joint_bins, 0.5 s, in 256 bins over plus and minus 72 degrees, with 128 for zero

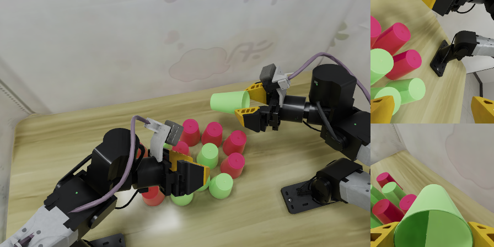R joints 14 46 20 -2 -39 -5, 232 -145 163, 52 78 -35, 76 -61 -22, 58. L joints -52 58 30 0 36 -38, 114 8 177, -2 -92 -39, -57 -31 76, 69. Camera -5 61 713, 37 -10 -92, -25 -97 0

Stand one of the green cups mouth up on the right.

99 161 176 54 157 67 130 103 173 195 48 97 163 191
